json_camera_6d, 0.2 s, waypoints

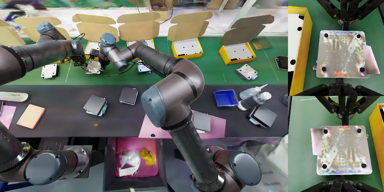R -302 -195 879, -39 31 87, 16 -91 39, 0. L -423 -226 883, 30 41 86, -16 91 -38, 1. Camera 750, 0 -39 -92
{"right": {"position": [-0.302, -0.195, 0.879], "rotation": [-0.905, -0.293, -0.307, 0.161, -0.906, 0.392], "gripper": 0.000}, "left": {"position": [-0.423, -0.226, 0.883], "rotation": [0.942, 0.023, -0.335, -0.158, 0.910, -0.382], "gripper": 0.001}}

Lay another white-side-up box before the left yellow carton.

{"right": {"position": [-0.306, -0.196, 0.880], "rotation": [-0.903, -0.293, -0.314, 0.160, -0.907, 0.389], "gripper": 0.000}, "left": {"position": [-0.422, -0.224, 0.889], "rotation": [0.940, 0.020, -0.341, -0.160, 0.908, -0.387], "gripper": 0.000}}
